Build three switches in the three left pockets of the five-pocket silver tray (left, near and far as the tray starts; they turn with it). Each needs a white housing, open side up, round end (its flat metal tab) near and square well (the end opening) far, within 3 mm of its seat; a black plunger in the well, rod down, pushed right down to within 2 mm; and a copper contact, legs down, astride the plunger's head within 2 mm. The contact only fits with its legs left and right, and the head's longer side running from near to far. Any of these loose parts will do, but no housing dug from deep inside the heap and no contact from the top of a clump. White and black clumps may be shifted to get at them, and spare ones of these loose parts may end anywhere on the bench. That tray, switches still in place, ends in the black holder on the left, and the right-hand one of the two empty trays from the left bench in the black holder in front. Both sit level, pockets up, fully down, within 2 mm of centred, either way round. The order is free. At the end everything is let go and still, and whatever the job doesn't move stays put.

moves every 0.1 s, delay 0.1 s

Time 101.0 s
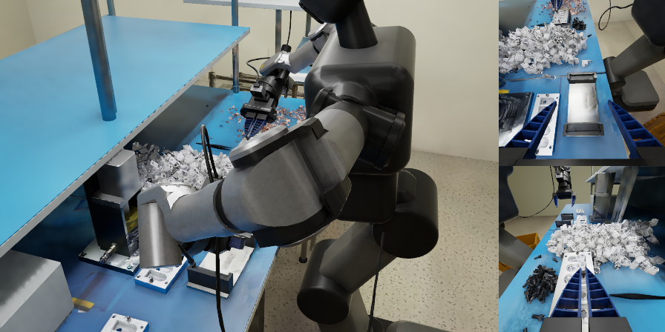C532 R502668563466534412407500536007e565602593 L487661437527567569593500463102e513574362

R501501500500500500507
hold
hold
hold
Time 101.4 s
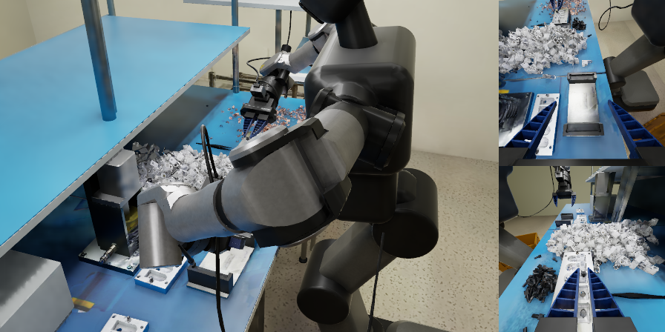C532 R502668563466534412407500536015e565602593 L487661437527567569593500463102e513574362

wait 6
R500501499502500499500
R499501498503500499500
R500499498504500499500
R499499498504500498500
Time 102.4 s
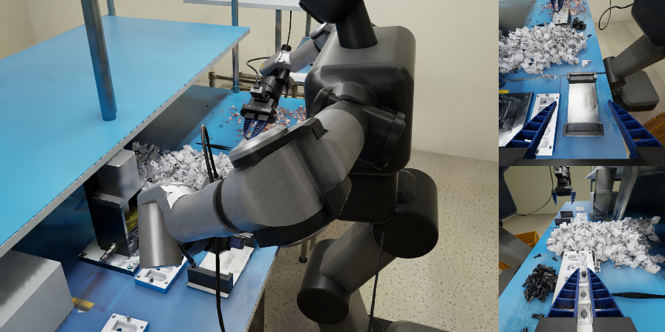C532 R502669562466537413407500537014e566600594 L487661437527567569593500463102e513574362

R499498499503500499500
R499499499
R501499500
R502500500
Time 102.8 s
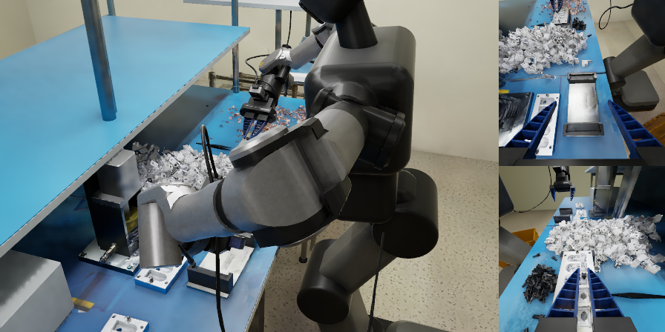C532 R501669562466540415407500537014e568597595 L487661437527567569593500463102e513574362

R502500500
R502499500
hold
R500499501
